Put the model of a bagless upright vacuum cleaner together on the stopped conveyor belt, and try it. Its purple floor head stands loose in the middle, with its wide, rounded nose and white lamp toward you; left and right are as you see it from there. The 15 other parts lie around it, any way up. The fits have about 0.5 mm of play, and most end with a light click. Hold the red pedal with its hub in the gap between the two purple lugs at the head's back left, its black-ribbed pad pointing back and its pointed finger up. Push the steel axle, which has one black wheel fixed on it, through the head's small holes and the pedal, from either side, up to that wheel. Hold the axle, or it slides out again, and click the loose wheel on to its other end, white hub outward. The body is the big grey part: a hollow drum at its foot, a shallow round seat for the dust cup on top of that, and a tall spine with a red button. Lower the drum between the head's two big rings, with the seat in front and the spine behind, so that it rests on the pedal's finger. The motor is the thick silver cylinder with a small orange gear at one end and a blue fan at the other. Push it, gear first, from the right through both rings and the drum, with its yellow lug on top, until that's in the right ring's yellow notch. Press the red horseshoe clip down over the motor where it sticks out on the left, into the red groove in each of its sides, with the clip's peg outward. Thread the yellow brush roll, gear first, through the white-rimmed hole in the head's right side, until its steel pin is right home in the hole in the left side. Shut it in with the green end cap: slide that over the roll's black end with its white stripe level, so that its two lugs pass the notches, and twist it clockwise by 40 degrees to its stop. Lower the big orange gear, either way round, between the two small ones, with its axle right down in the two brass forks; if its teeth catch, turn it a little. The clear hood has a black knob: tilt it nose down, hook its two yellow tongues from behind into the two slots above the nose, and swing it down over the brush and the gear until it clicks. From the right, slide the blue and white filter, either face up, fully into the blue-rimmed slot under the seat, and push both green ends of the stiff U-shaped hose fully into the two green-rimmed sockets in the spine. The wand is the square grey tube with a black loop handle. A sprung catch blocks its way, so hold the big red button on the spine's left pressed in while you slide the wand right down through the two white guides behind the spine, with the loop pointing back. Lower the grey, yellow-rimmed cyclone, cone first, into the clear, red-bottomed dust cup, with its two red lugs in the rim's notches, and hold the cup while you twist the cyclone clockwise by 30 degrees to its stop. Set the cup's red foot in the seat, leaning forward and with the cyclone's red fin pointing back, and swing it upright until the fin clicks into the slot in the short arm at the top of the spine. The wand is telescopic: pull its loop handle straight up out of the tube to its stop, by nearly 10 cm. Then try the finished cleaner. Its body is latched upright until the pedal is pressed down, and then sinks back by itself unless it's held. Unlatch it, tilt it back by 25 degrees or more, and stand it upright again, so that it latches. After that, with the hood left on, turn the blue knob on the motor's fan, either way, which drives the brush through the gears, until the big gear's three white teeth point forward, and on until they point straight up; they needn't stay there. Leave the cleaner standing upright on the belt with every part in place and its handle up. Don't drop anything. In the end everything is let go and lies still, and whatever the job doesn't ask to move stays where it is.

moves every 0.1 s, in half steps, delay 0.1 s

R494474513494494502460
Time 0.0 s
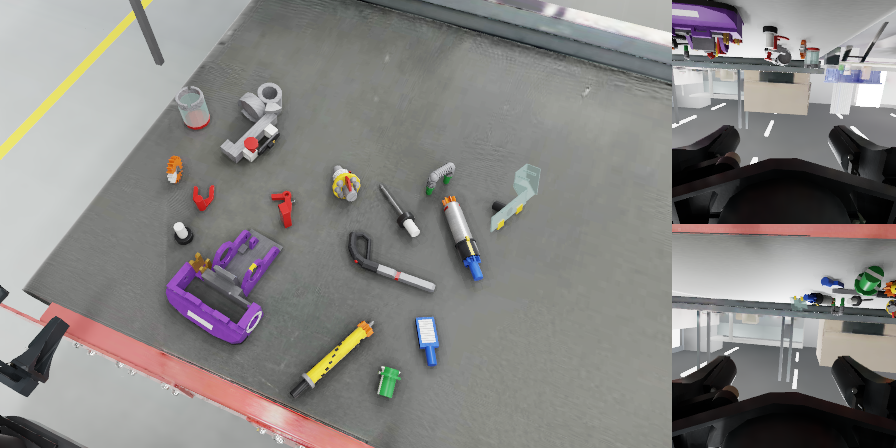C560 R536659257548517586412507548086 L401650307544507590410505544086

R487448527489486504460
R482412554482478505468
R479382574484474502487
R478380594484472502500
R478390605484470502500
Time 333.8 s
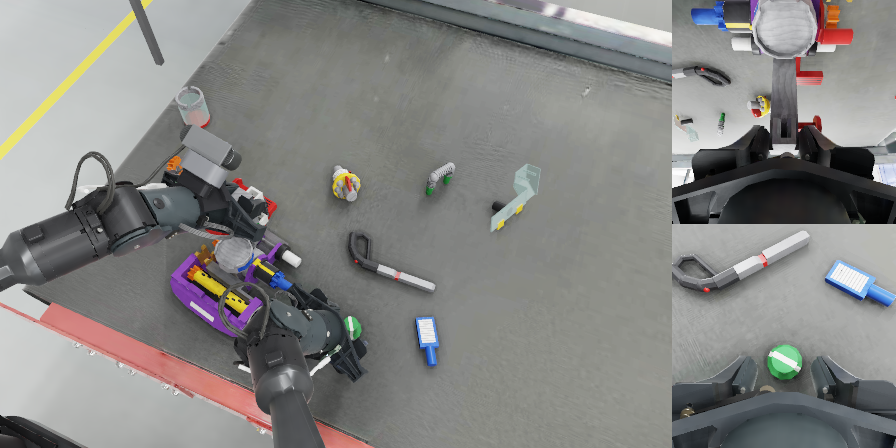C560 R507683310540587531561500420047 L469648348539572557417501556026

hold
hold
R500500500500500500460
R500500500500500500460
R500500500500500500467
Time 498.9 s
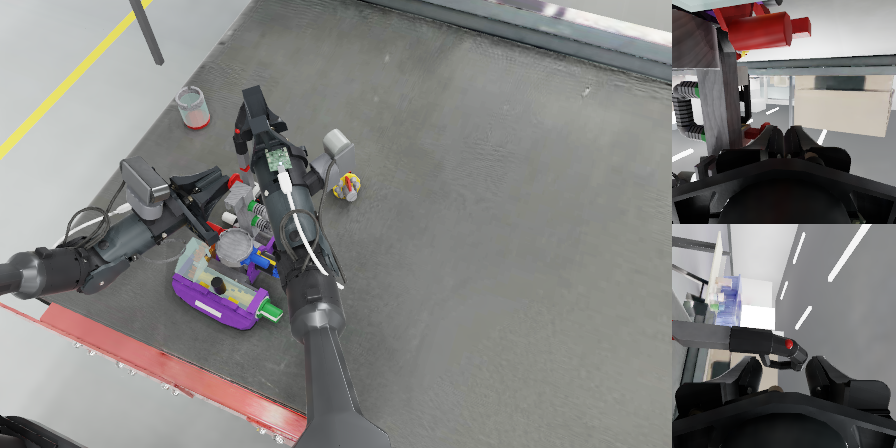C560 R475616365469483593493402480039 L458652361571509570429500571000

R500506500
R500506500
R498506501
R499506503
R501506502
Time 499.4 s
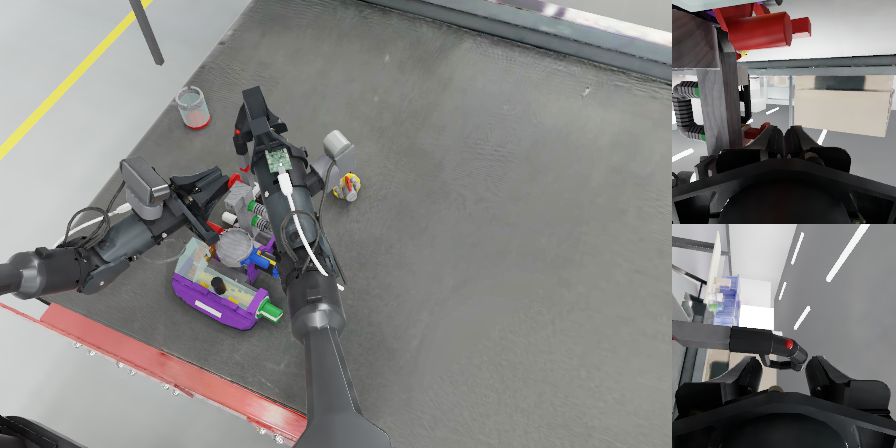C560 R475616365469482593493402479039 L458652361571509570429500571000

R499506503
R499506503
R501506502
R501506502
R499506503
R504504499498506501490
R509504496498512501490
R509508496497510499490 L498500501
R506506498499506498490
R501506497 L495500504
R501508497 L495500504
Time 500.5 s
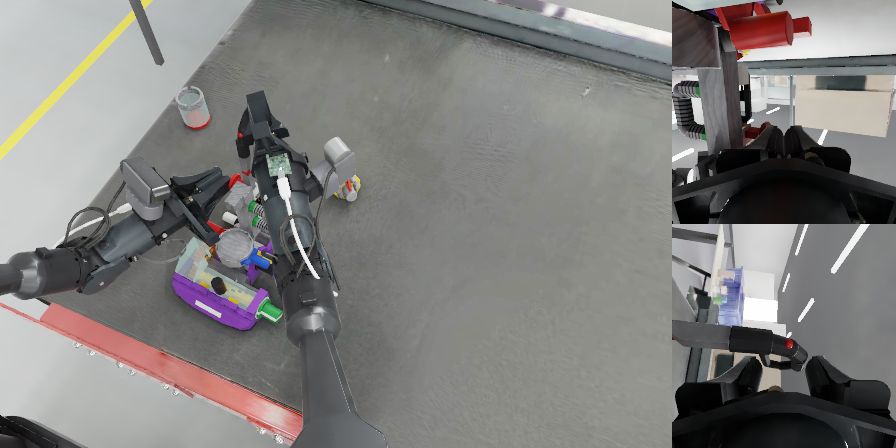C560 R476618365473484595492402481039 L458652361571508570430500571000

R501508497 L493500505
R499512498 L493500505
R500514500 L494502507
R500512500 L492502507
R500514500 L492502507
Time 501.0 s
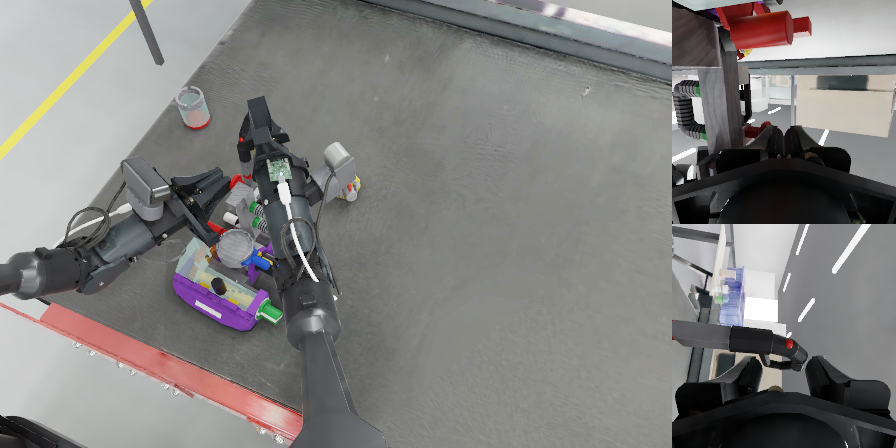C560 R476621365473484595492402481039 L459652360571508570430500572000

R500516500 L492502507
R500514500 L494502507
R500508500 L494502507
L494500507
L493500505
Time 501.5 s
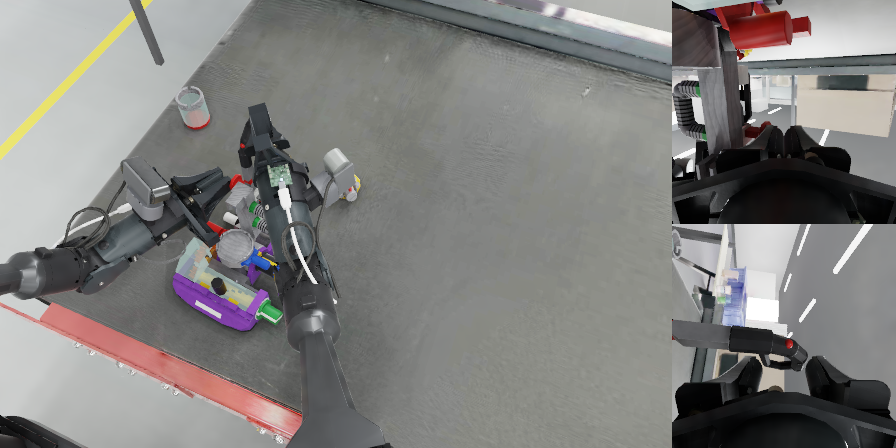C560 R476624365473484595492402481039 L459652360571508569430499572000

L493500505
R500494500 L495502504
R502494499 L495500504
R502492499 L495500504
R502490499 L497502503
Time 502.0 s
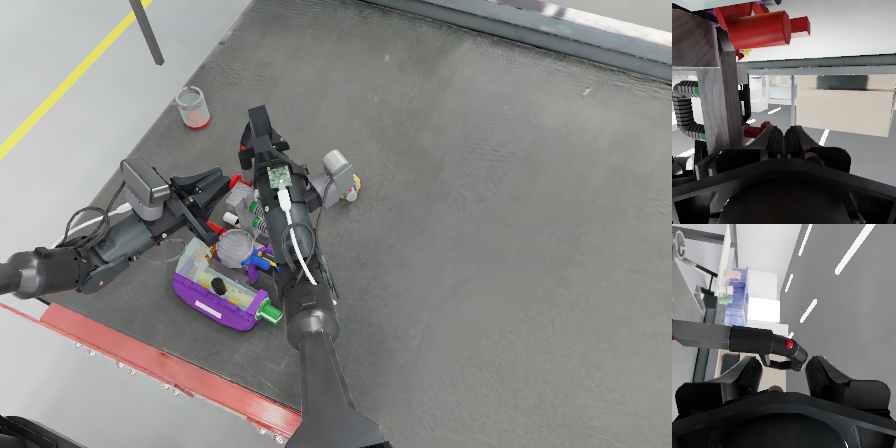C560 R476625365473485595491402482039 L458652361571508570430499572000

R502490499
R502490499
R502490499
R502490499
R502492499
R502492499
R502492499
R502492499
R502492499
R502492499
R502494499
R500492500
R500494500
R500494500
R500494500
R500494500
R500494500
R501500497503502501490 L500500500
R502506493505502502490 L502500499
R502506493507502502490
R503510497
R501516497
R500518500
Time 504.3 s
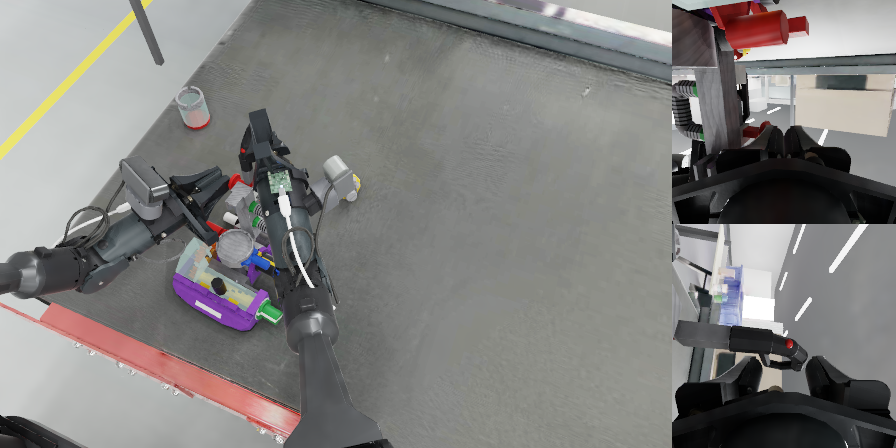C560 R476625364474481595492403478039 L458652361571508570430500571000

R500520500
R501518502
R500514500
R500512500
R500512500
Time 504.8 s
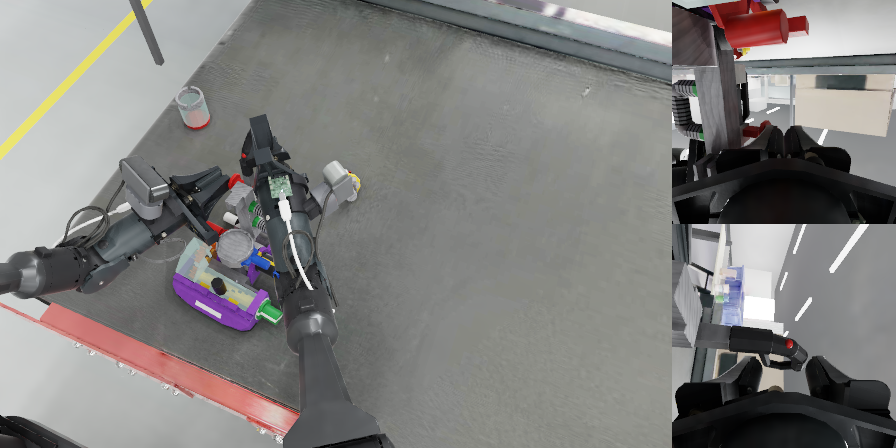C560 R476628364474482595492403479039 L458652361571508570430500571000

R500514500
R500516500
R500518500
R500520500
R499524503496500500490
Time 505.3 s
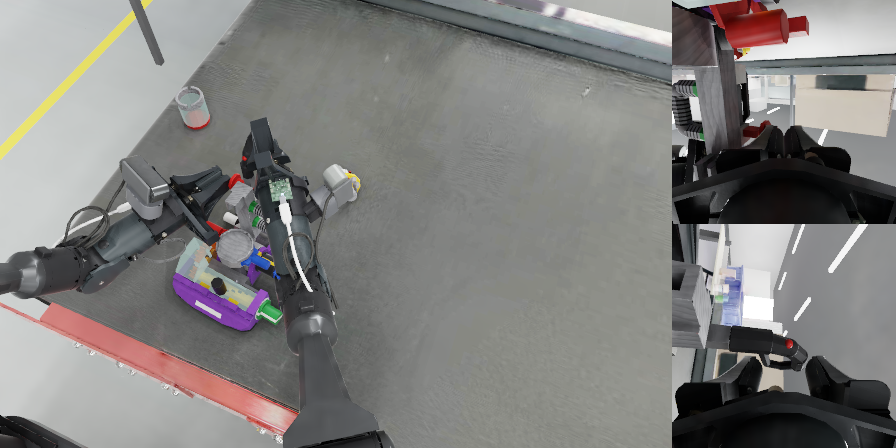C560 R476629364474481594492403478039 L458652361571508570430500571000

R500500500500500500490
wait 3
R501502502496500500490
R500500504493502498490
R500502504493502498490
R500502504
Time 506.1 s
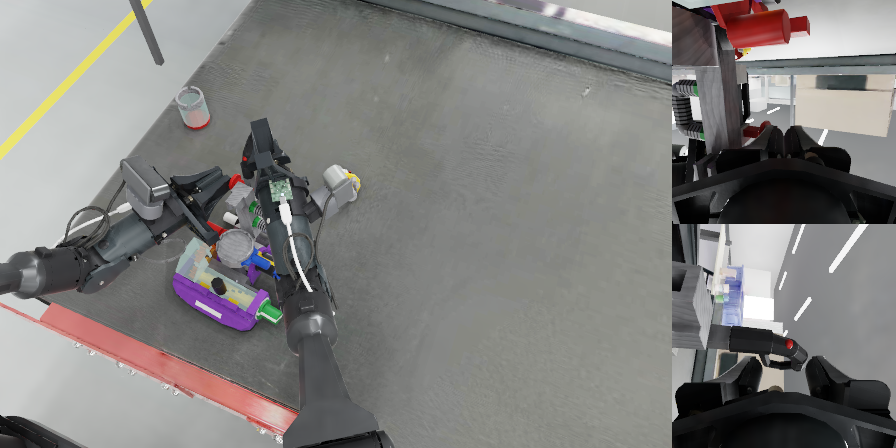C560 R476630364474482595491403479039 L458652361571508570430500571000

R500500500
R500502500
R500506500
R500510500
R498512501
R500516500
R500520500
R499520498497500499490
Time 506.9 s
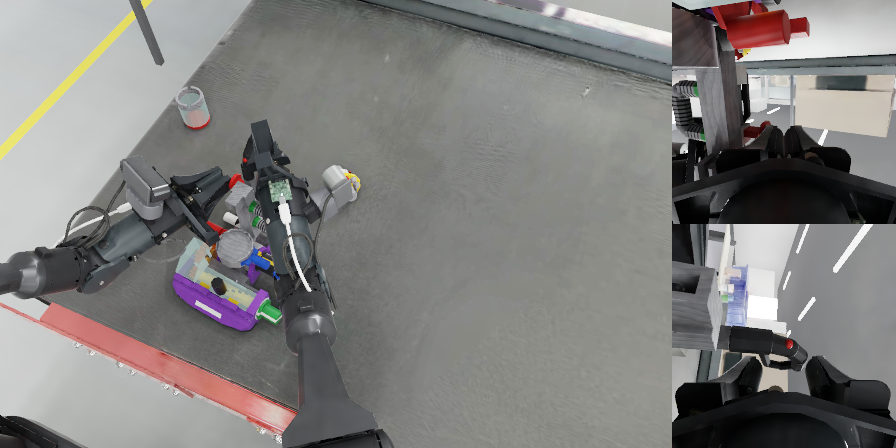C560 R476631364474483595491402480039 L458652361571509570430500571000

R500520500
R500520500
R498520501
R498520501
R498520501
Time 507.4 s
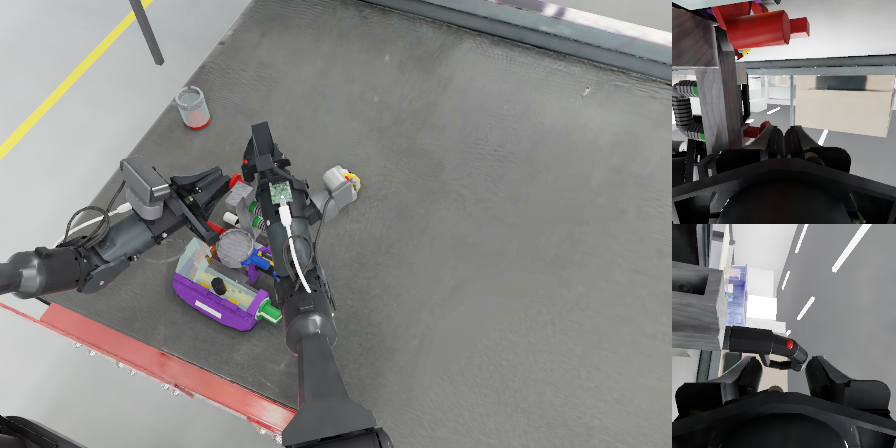C560 R476631364474482595491402480039 L458652361571509570430500571000

R498520501
R498520501
R498518501
R498518501
R498518501
R499518503
